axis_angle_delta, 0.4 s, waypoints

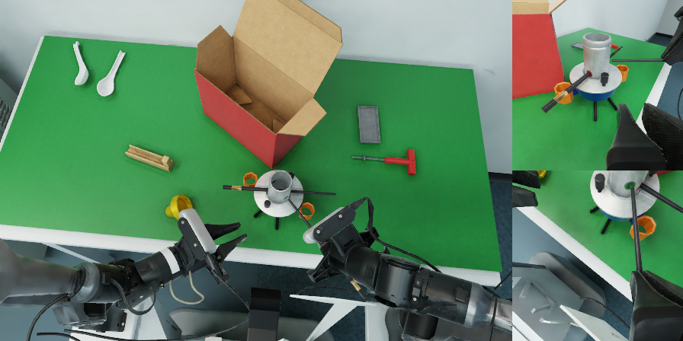R 124 -126 126, 39 32 -87, 64 -77 0, 5. L 135 45 126, 53 -77 -35, -83 -56 0, 20. Camera -30 1 861, 38 2 -93, 7 -100 0

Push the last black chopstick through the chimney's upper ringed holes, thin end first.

right position: 0.1 0.2 -0.4; rotation: 0.06 0.94 0.34 0.5; gripper: 0.0
left position: 0.0 0.0 0.0; rotation: 0.35 -0.72 -0.59 0.2; gripper: 1.9
